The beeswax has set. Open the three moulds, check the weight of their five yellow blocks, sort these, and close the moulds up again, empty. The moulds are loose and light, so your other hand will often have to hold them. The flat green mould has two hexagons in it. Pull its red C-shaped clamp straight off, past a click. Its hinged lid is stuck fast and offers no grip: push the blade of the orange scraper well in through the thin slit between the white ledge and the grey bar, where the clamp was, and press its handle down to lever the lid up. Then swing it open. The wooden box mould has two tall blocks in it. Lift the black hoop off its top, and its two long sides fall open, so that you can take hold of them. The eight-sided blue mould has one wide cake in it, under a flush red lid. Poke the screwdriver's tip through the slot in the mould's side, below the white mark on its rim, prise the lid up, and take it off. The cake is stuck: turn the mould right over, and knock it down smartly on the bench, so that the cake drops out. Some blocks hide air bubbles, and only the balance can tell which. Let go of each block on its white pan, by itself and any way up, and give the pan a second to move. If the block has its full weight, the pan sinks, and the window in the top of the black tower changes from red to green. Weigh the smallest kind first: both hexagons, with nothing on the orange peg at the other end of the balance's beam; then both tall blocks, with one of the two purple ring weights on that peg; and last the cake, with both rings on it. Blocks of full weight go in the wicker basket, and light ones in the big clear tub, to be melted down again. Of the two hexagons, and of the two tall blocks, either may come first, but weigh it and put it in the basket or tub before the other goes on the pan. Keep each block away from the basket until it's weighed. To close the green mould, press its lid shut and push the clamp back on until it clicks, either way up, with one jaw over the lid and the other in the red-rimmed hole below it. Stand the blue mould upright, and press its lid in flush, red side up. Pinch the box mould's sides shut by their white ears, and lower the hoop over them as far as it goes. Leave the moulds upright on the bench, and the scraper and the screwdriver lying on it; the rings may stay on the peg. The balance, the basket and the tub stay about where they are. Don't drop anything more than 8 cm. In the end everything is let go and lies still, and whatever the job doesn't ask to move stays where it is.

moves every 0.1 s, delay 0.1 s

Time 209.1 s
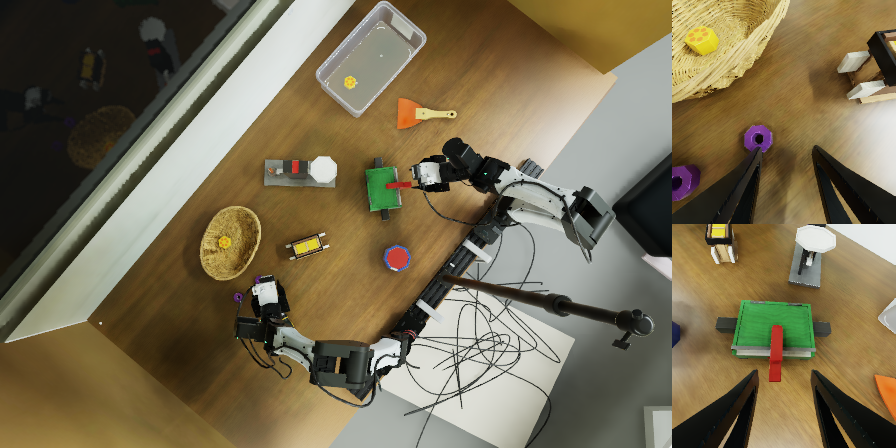C587 R559830295427568494484492598049 L453852218486575565598501520047

L466466507514498510500
L466467507513498510500
L466466507513498510500
L468464507513498510500
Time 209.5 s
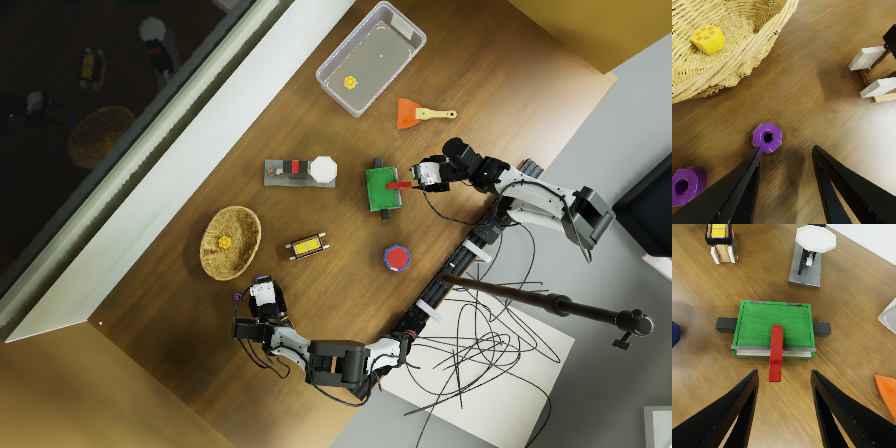C587 R559830295427568494484492598049 L450854217484574566598503520047

L470463507513498509500
L472462507513498509500
L472462507513498509500
L473462507513498509500
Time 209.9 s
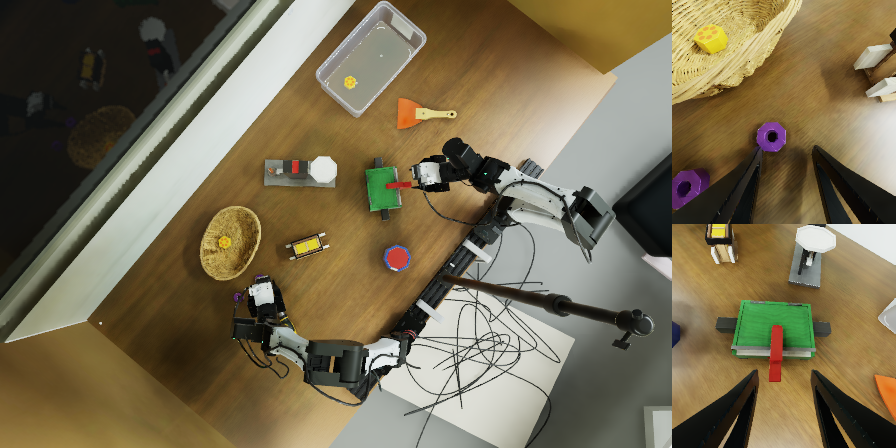C587 R559830295427568494484492598049 L449854217484573566598504520047

L473462507512498509500
L480467507511498506500
L490475507509499503500
L496482506507500501500
